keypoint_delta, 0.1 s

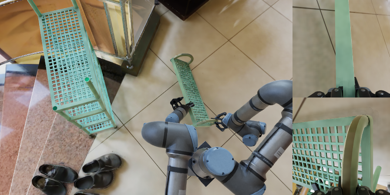R 462 1418 353, -78 55 30, -17 27 -95, 17. L 308 1410 468, 52 64 56, 69 -70 17, 18. Camera 1580, 0 94 34, 100 0 0

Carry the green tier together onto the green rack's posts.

R496477509496505484502496516 L495475509489510498513486504
